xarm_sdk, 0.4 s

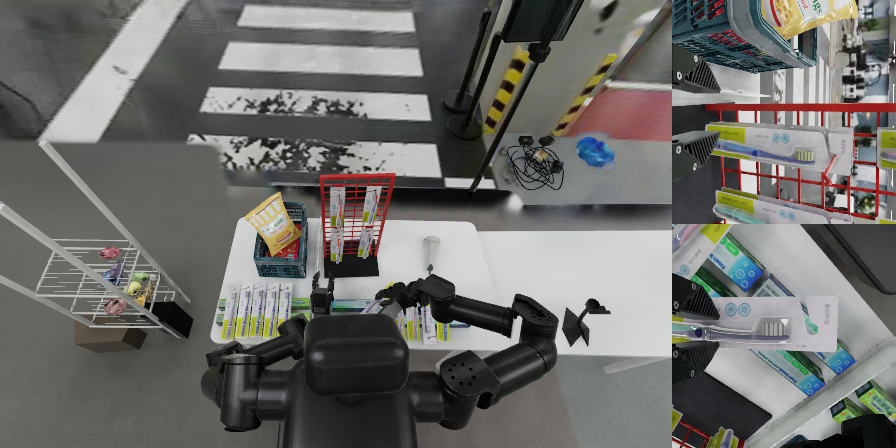R 383 -146 165, 22 36 -91, 67 62 41, 21. L 493 77 149, 96 -4 -28, -4 -100 1, 37. Camera -89 33 1429, 54 0 -84, 1 -100 1
right.set_servo_cartesian([382.9, -146.5, 164.6, 155.8, -5.8, 135.7])
right.set_gripper_position(167)
left.set_servo_cartesian([492.8, 77.3, 148.9, 178.7, -73.6, -1.0])
left.set_gripper_position(293)

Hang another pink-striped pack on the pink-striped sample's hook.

right.set_servo_cartesian([389.5, -137.6, 192.8, 146.6, -22.7, 105.7])
right.set_gripper_position(114)
left.set_servo_cartesian([433.6, 185.8, 150.3, 177.8, -54.8, 0.2])
left.set_gripper_position(294)
